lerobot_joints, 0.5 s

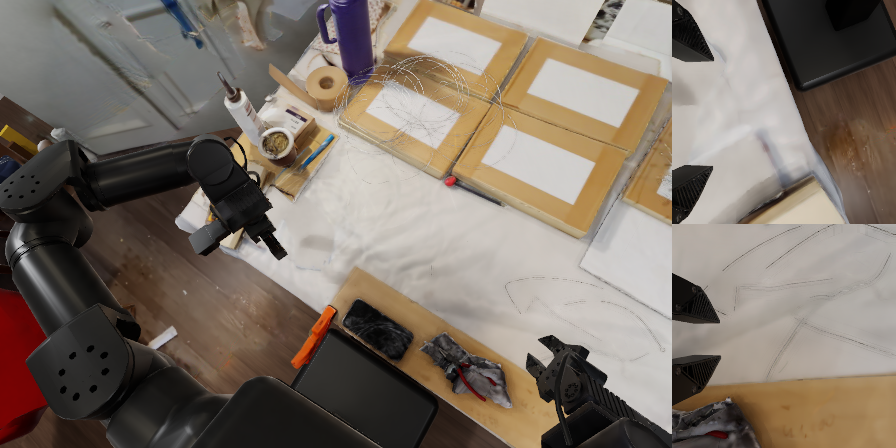R joints -108 -74 119 -144 141 -64 -22, 362 -257 117, 27 13 -95, -96 9 -26, 29. L joints -84 81 -97 -113 -54 -73 -42, 262 362 65, -5 -1 -100, 36 93 -3, 90. Camera 216 -26 915, 18 30 -94, 55 -82 -16
{"right_j1.pos": -108.1, "right_j2.pos": -73.9, "right_j3.pos": 119.4, "right_j4.pos": -143.8, "right_j5.pos": 141.4, "right_j6.pos": -63.6, "right_j7.pos": -22.1, "right_grip.pos": 29, "left_j1.pos": -83.6, "left_j2.pos": 81.1, "left_j3.pos": -97.0, "left_j4.pos": -112.7, "left_j5.pos": -54.4, "left_j6.pos": -72.6, "left_j7.pos": -41.8, "left_grip.pos": 87}

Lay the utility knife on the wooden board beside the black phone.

{"right_j1.pos": -108.1, "right_j2.pos": -73.9, "right_j3.pos": 119.4, "right_j4.pos": -143.8, "right_j5.pos": 141.4, "right_j6.pos": -63.6, "right_j7.pos": -22.1, "right_grip.pos": 29, "left_j1.pos": -85.2, "left_j2.pos": 86.0, "left_j3.pos": -95.8, "left_j4.pos": -82.4, "left_j5.pos": -53.1, "left_j6.pos": -76.0, "left_j7.pos": -34.0, "left_grip.pos": 87}
